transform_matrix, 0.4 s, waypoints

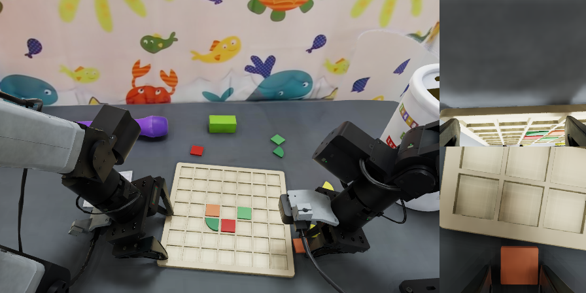R 113 -89 14, -1 39 -92, 100 -1 -1, 35. L 145 159 21, -3 -53 -85, 99 -12 3, 79. Camera -151 123 521, 70 -11 -70, -9 -99 6
right matrix: 0.011 1.000 -0.006 0.113 0.921 -0.007 0.388 -0.089 0.388 -0.010 -0.921 0.014; gripper: 0.035
left matrix: 0.118 0.992 -0.033 0.145 0.842 -0.117 -0.527 0.159 -0.527 0.035 -0.849 0.021; gripper: 0.079

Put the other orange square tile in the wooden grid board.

right matrix: 0.009 1.000 0.000 0.115 0.918 -0.008 0.396 -0.089 0.396 -0.004 -0.918 0.015; gripper: 0.019
left matrix: 0.130 0.990 -0.053 0.132 0.889 -0.140 -0.435 0.178 -0.438 0.010 -0.899 0.001; gripper: 0.080
